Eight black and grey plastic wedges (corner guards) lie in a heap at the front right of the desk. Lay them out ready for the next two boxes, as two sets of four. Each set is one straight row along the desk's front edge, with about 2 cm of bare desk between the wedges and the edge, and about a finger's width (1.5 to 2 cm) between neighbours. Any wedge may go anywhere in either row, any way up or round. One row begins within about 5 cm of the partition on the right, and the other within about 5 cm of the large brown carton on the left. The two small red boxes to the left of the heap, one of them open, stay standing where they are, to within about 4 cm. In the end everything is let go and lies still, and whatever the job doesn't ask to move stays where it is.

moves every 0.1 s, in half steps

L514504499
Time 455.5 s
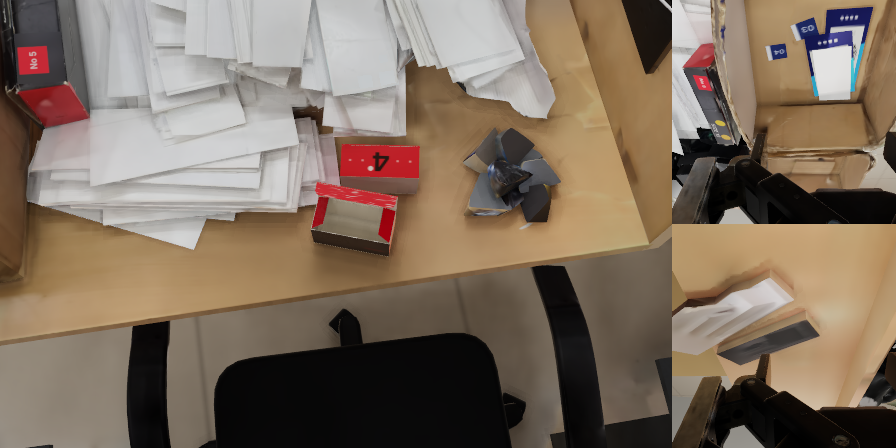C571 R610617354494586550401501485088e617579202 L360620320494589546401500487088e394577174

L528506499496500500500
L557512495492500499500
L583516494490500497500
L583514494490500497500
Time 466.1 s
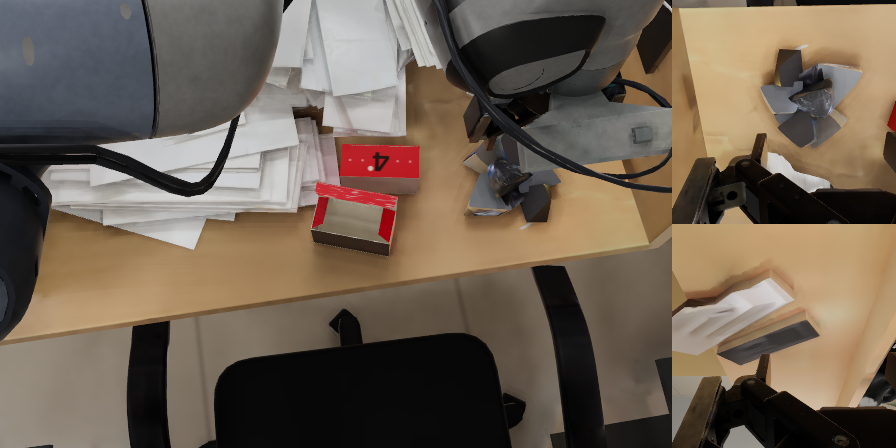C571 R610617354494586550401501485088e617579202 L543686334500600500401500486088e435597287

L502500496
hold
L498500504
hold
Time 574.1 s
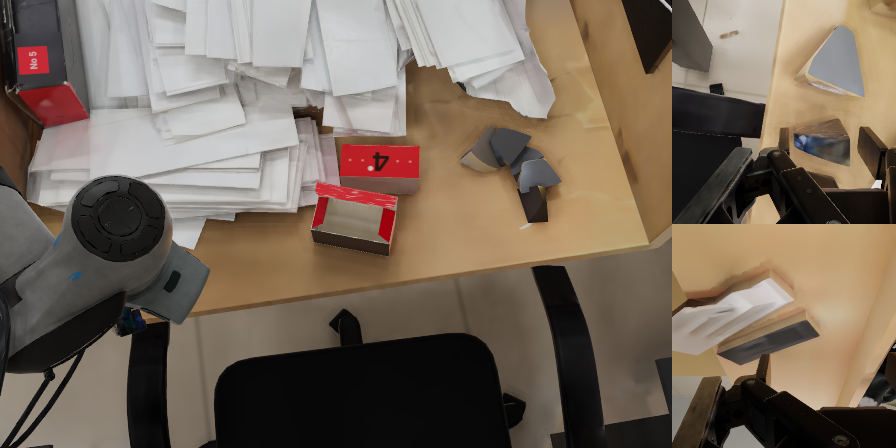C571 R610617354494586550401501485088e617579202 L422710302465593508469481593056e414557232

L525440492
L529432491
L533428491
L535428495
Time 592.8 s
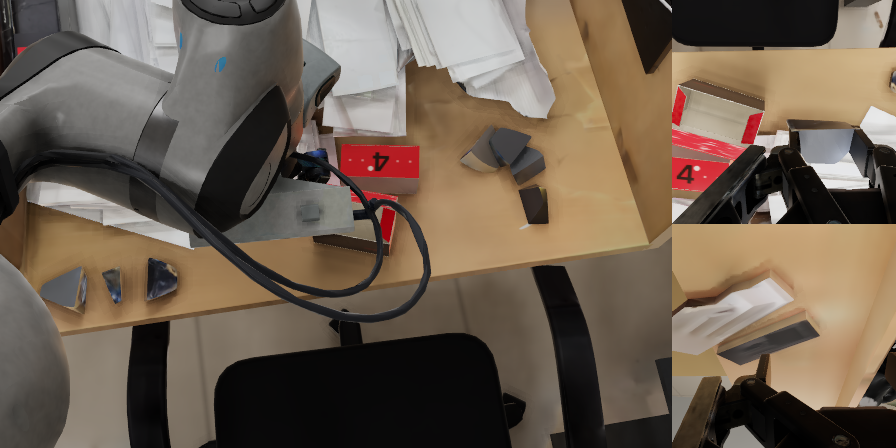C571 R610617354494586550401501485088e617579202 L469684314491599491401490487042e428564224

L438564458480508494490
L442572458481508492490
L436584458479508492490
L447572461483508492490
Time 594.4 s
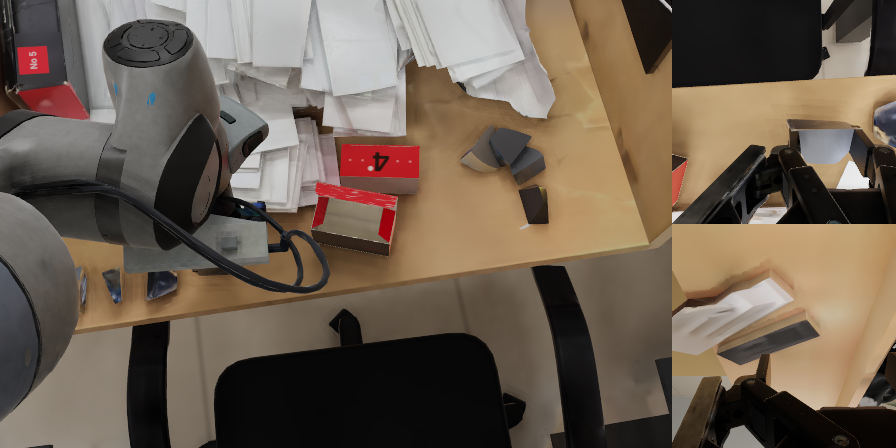C571 R610617354494586550401501485088e617579202 L453707306497597475401494490042e430565237

L480536478e527518488
L480536478500506502490
L480534480500506504490
L480532480500506504490
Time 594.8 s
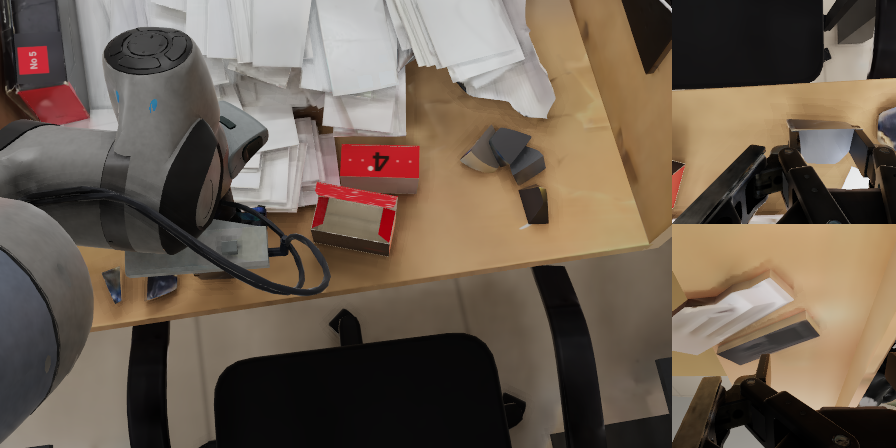C571 R610617354494586550401501485088e617579202 L453709306497597475401494490042e432566237

L480528482500506502490
L481524484500506502490
L481520484500506500490
L481520484498506500490
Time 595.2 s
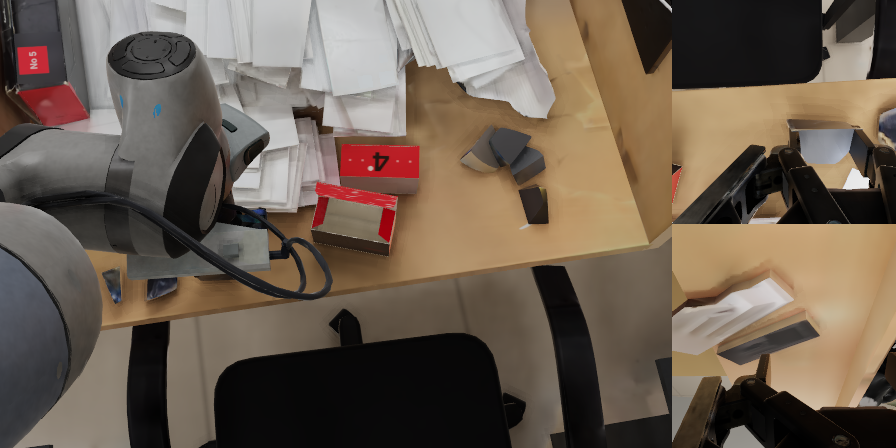C571 R610617354494586550401501485088e617579202 L453710305496597475401494491042e433567237

L482520482498506500490
L481518484
L487512491
L494506495
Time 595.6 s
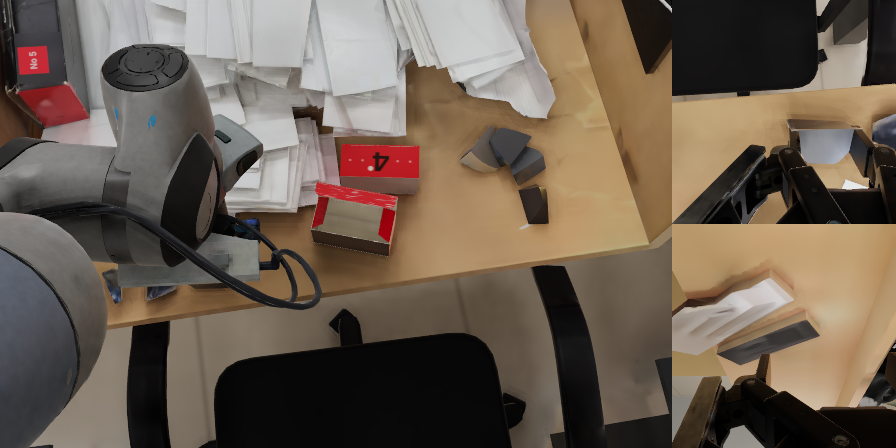C571 R610617354494586550401501485088e617579202 L451712304496597474400494493042e433567236

hold
hold
L504498500
L504498500
L504498500
L504498500
L504498500
L504498500
L504498500
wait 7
L502500498
hold
hold
hold
hold
hold
hold
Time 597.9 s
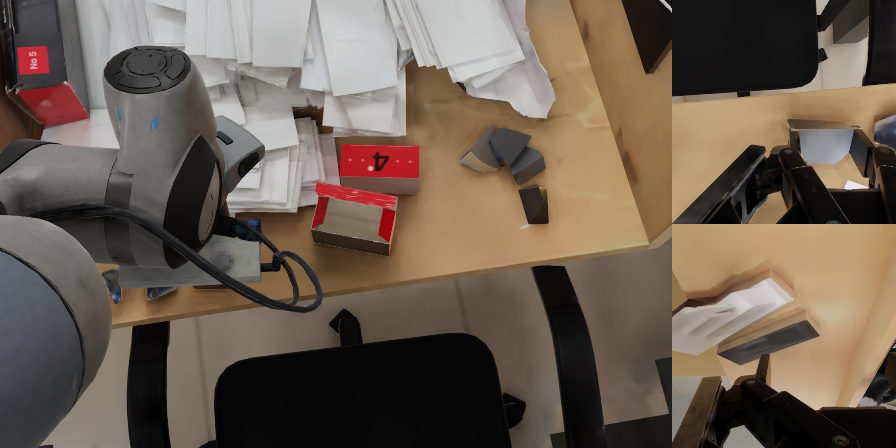C571 R610617354494586550401501485088e617579202 L451713304496597475400494493042e434567236

L502500500500500500524
L502500500500500500524
L502498500500500500524
L500498500500500500517
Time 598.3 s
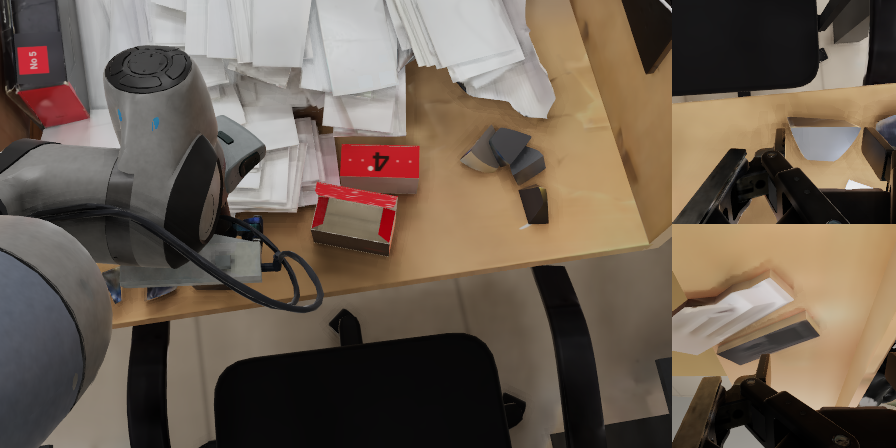C571 R610617354494586550401501485088e617579202 L451713304496597475400494493061e434567236

L500500500500500502505
hold
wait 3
L498492502
L498486504
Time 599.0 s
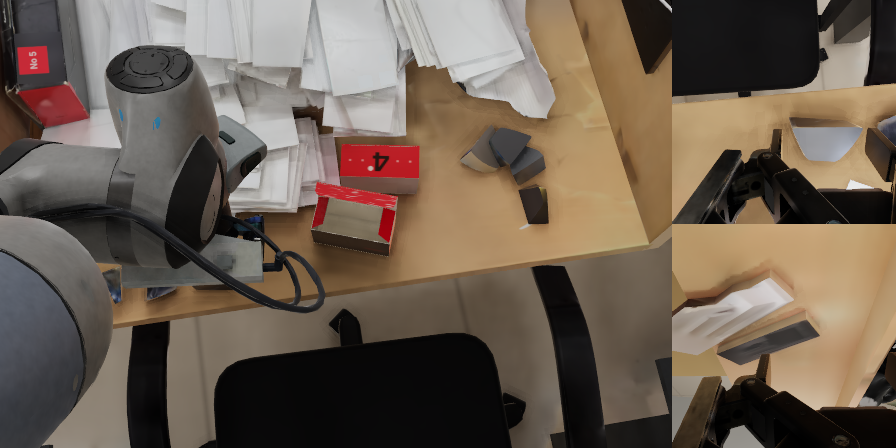C571 R610617354494586550401501485088e617579202 L452712304496597475400494493066e434567236

L499466508
L499448514
L510420517502500500500
L525398514
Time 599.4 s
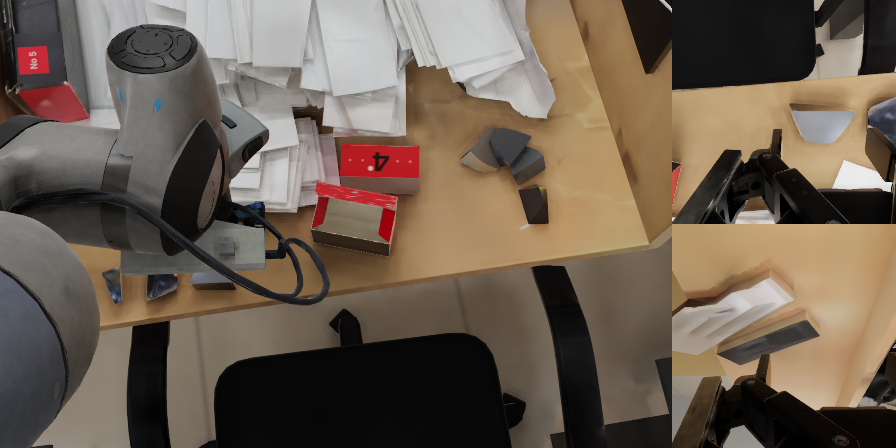C571 R610617354494586550401501485088e617579202 L453705307494597477401492493066e432566233

L559386512506500497493
L588386506508500497493
L598410505510500499487e477488470
L592436507510500501493
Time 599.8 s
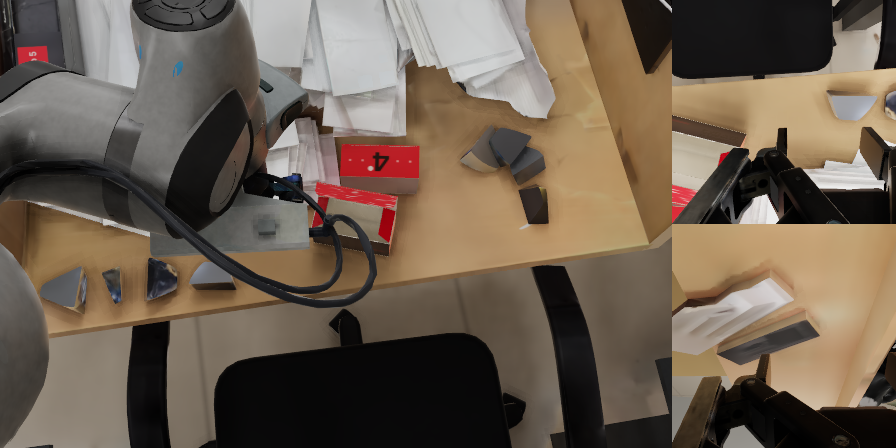C571 R610617354494586550401501485088e617579202 L467690308496598482400495492056e426563228

L581456514510500503494
L548472519510500505500
L548484523511500507493
L554492527513498509493
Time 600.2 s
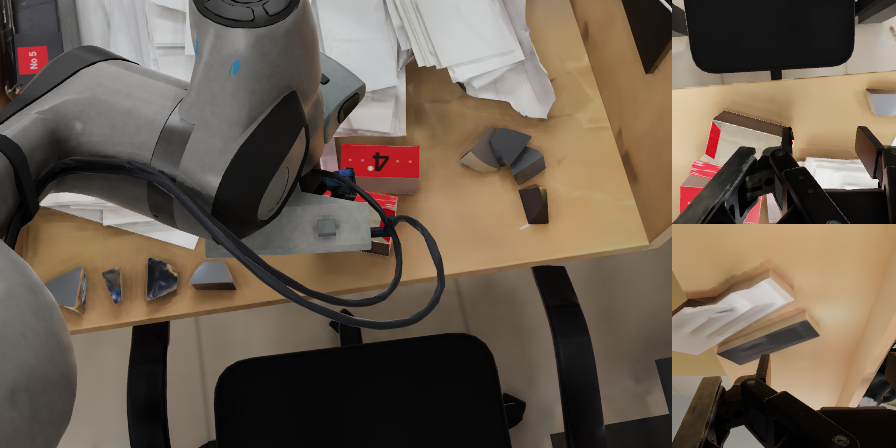C571 R610617354494586550401501485088e617579202 L479684308498599486400497492049e428564226

L565496530515498509493
L553500533513498509500
L557502535513498509493
L563504538513498507493
